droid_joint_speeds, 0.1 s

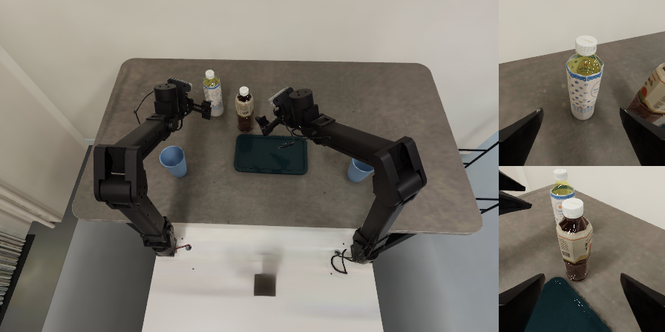R joints 33 100 67 3 -10 -7, 419 -3 173, 61 61 -51, 70 -71 -1, 87. L joints -2 92 57 6 16 9, 467 237 171, 81 -30 -50, -35 -94 0, 89. Camera -188 21 927, 47 3 -88, 4 -100 -2

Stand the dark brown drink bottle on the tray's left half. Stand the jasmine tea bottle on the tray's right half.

[0.04, 0.11, 0.12, 0.00, 0.00, 0.00, 0.00, -0.01, 0.10, 0.16, -0.07, 0.01, 0.01, 0.00]
